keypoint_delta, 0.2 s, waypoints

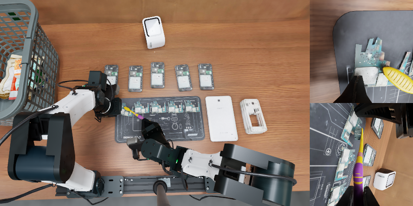R -37 711 164, -44 45 78, -25 -89 38, 11. L -155 764 217, 29 95 6, 96 -29 3, 0. Camera 783, 0 95 32, 100 0 0

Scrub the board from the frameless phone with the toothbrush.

R489504524497496501501515493 L501505501498500500498500499
